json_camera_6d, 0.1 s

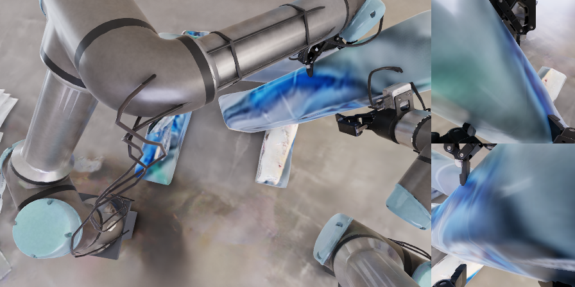R 364 -88 660, -16 -33 93, 91 -40 1, 88. L 298 -197 676, 18 74 65, -95 30 -7, 88. Camera 937, -2 -28 -96
{"right": {"position": [0.364, -0.088, 0.660], "rotation": [-0.372, -0.855, -0.361, 0.915, -0.404, 0.013], "gripper": 0.088}, "left": {"position": [0.298, -0.197, 0.676], "rotation": [0.246, 0.605, -0.757, -0.952, 0.299, -0.070], "gripper": 0.088}}

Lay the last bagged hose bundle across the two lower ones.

{"right": {"position": [0.356, -0.095, 0.655], "rotation": [-0.428, -0.823, -0.373, 0.901, -0.421, -0.106], "gripper": 0.088}, "left": {"position": [0.290, -0.199, 0.670], "rotation": [0.187, 0.619, -0.763, -0.975, 0.212, -0.067], "gripper": 0.088}}
